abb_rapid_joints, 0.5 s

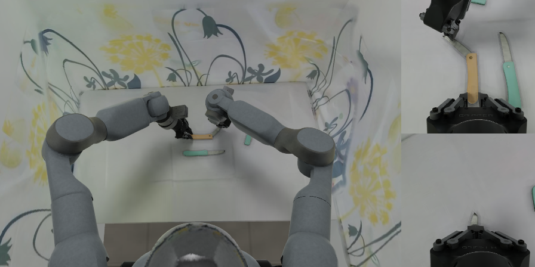R joints 5 73 -67 61 154 -13 68, 603 -107 16, 17 -9 -98, -46 -89 1, 0. L joints -16 -68 95 -62 -57 14 38, 560 14 17, 4 -43 -90, -100 1 -5, 19. Camera 18 3 1237, 41 -2 -91, -1 -100 2
T_ROB_R: MoveAbsJ [5.1,73.1,-67.4,61.2,153.7,-12.6,67.9], vmax, fine, tool0;
T_ROB_R: g_MoveTo 0.0;
T_ROB_L: MoveAbsJ [-16.4,-68.4,95.2,-62.4,-57.3,13.7,38.1], vmax, fine, tool0;
T_ROB_L: g_MoveTo 18.8;

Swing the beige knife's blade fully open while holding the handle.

T_ROB_R: MoveAbsJ [-0.7,71.3,-58.1,65.0,152.6,6.1,76.0], vmax, fine, tool0;
T_ROB_L: g_MoveTo 0.0;
